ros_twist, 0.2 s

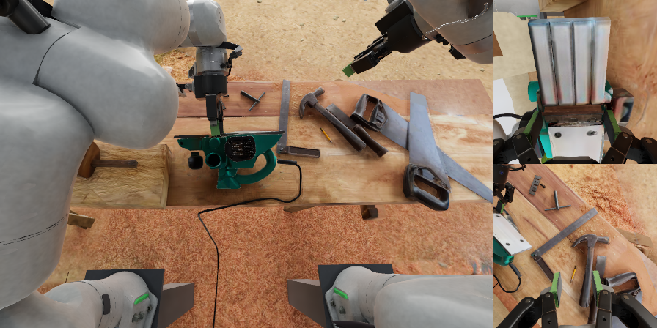R 512 -270 273, 30 32 -90, 73 -68 0, 45. L 425 68 91, -85 -5 -52, 52 -5 -85, 87. Camera 68 5 694, 40 -3 -91, -2 -100 2

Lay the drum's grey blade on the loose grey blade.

right_twist: {linear: {x: 0.000, y: 0.000, z: 0.000}, angular: {x: 0.00, y: 0.00, z: 0.00}}
right_gripper: {position: 0.045}
left_twist: {linear: {x: -0.038, y: 0.000, z: -0.021}, angular: {x: 0.00, y: 0.00, z: 0.00}}
left_gripper: {position: 0.087}
